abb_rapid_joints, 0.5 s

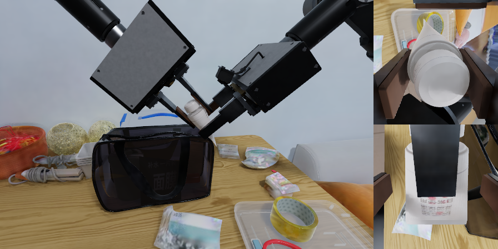R joints 22 77 31 -84 117 81 -5, 417 -28 268, -1 71 -71, 100 1 0, 67. L joints -50 80 -5 -85 -142 59 -85, 416 -14 284, 3 -72 -70, 1 -70 72, 33. Torso joints 237. Base. Camera 119 1 389, 92 1 -39, 2 -100 1
T_ROB_R: MoveAbsJ [21.8,76.6,31.2,-84.0,116.6,81.3,-5.2], vmax, fine, tool0;
T_ROB_R: g_MoveTo 67.2;
T_ROB_L: MoveAbsJ [-49.6,80.3,-5.3,-84.7,-141.9,59.2,-85.0], vmax, fine, tool0;
T_ROB_L: g_MoveTo 32.8;
Set_torso [236.9];
Set_base [0.0,0.0,0.0];

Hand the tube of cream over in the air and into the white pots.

T_ROB_R: MoveAbsJ [23.3,75.0,32.7,-82.1,118.7,84.5,-6.5], vmax, fine, tool0;
T_ROB_L: MoveAbsJ [-50.9,78.2,-6.7,-81.8,-143.7,65.4,-83.7], vmax, fine, tool0;
T_ROB_L: g_MoveTo 0.0;
